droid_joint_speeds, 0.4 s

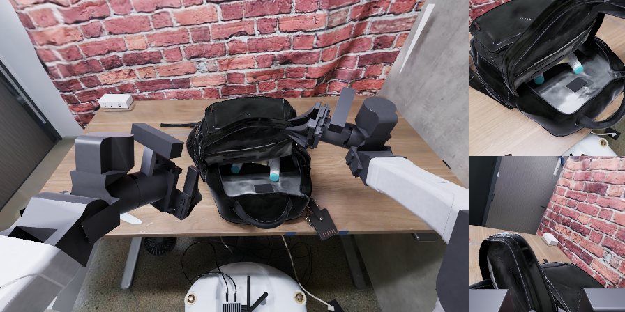R joints -2 105 76 31 -63 -19, 500 -119 258, 48 88 1, 82 -45 36, 20. L joints -12 70 68 -34 20 13, 328 132 230, 67 -49 -55, -58 -81 1, 73. Camera 51 24 632, 69 -1 -73, -3 -100 -2

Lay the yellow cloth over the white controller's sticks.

[0.00, 0.00, -0.01, 0.01, 0.01, 0.01, 0.76, 0.00, 0.00, 0.00, 0.00, 0.00, 0.00, 0.00]
